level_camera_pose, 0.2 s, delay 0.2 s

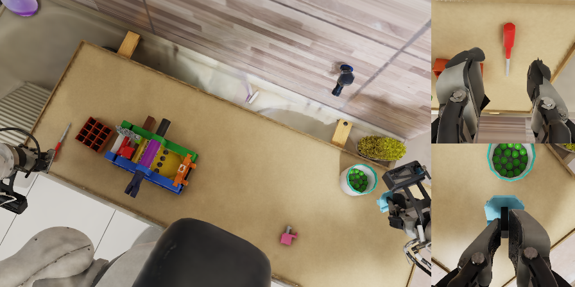R 383 852 48, -15 91 39, 93 0 36, 6. L -438 971 174, 11 97 22, -93 2 37, 38. Camera 1060, 0 98 21, 100 0 0
R596713262485591539593500536006 L391743293511597522407502537038

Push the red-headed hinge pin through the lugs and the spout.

R596713262485591540593500536000 L389744292509598520408500538038
